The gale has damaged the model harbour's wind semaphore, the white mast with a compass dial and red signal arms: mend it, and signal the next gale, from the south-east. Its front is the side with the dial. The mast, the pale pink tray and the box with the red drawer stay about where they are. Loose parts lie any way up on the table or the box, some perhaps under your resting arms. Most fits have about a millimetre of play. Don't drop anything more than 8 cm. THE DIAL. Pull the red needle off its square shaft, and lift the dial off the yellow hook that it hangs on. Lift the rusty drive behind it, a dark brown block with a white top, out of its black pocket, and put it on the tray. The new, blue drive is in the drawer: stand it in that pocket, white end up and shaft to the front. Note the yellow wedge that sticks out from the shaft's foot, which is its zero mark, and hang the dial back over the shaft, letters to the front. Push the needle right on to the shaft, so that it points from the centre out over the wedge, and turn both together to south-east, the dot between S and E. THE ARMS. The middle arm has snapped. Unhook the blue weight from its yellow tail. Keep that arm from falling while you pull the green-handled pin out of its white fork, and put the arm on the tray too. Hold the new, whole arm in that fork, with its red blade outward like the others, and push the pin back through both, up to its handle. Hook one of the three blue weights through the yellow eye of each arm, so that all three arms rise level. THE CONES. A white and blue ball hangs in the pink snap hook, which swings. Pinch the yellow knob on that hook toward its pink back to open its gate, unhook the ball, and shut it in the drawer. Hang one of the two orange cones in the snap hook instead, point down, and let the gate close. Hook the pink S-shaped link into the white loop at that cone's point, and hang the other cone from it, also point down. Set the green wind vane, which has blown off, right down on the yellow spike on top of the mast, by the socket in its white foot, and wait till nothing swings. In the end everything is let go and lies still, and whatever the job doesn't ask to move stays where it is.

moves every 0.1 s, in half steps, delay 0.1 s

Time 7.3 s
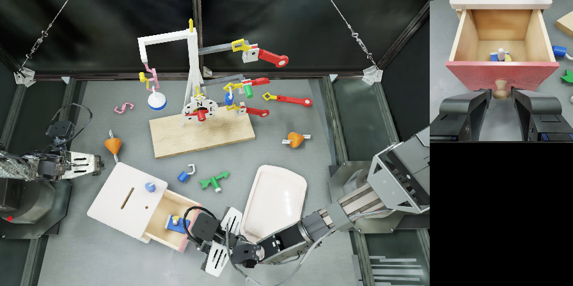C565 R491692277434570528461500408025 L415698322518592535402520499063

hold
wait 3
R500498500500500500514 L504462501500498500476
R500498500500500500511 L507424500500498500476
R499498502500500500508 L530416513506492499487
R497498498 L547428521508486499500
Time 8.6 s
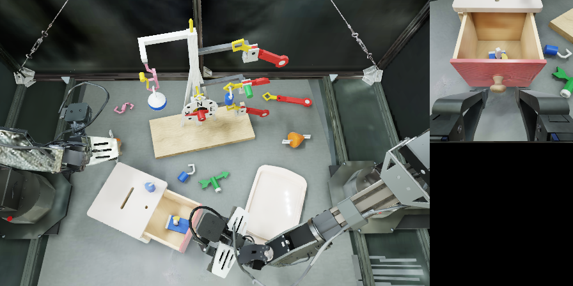C565 R497686275436571529460501408035 L436678329505585553400507498040

R570474458500488500500 L649448528555546547500
R587478448500482500500 L645454525558554556500
R599478442499476502500 L639456525558558562500
R598480444499476502500 L624462522558556569500
R592480449496476502500 L613464520558554572500
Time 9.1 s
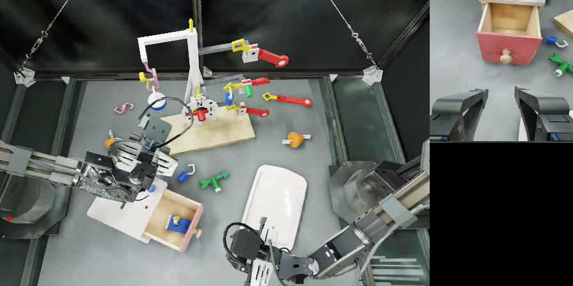C565 R516680265432571519474501403035 L466672335500556583417453531040

R556490470497486500500 L601464519556548575500
R524498488499494502500 L595460517555544577500
R504502498 L585458517556536575500
L579460518554530574500
L570456513550522563500
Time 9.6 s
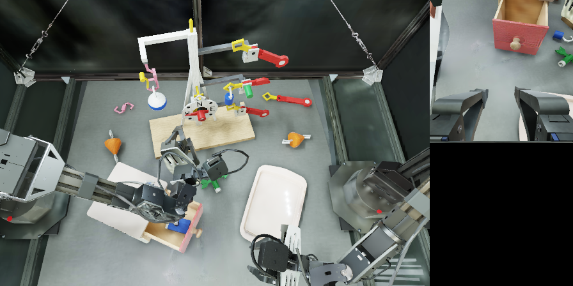C565 R523679261430570514480500402035 L486669338507519598480404520040

L560452510544516551500
L538458506529508525500
L518464506513502502500
L505468506505500494500
L502468507502498491500
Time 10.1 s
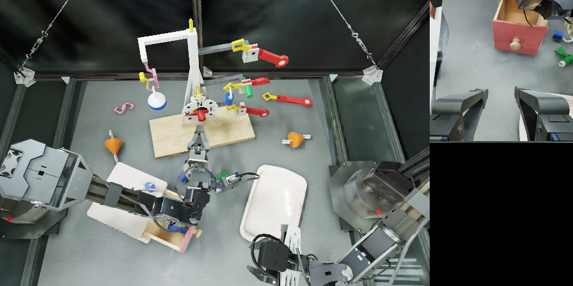C565 R523679261430570514480500402035 L493667338512502599506400501040

L501470506502498491500
L500470507502498491500
L500474507500498493500
L501476506500498493500
L500482503
